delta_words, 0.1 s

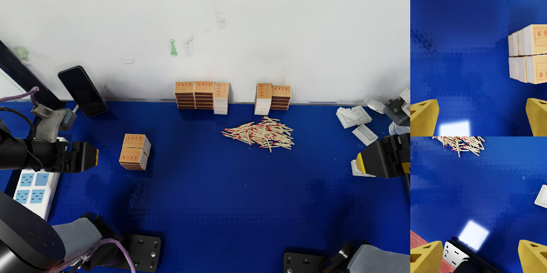R 277 462 173, -47 86 17, 88 45 18, 64. L -325 529 232, 29 89 34, 95 -25 -16, 75. Camera 619, -6 89 46, 100 7 0

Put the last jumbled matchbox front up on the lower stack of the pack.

R right 0 open 1 L right 12 up 9 near 2 tipaway 1 cw 3 tipright 3 close 1
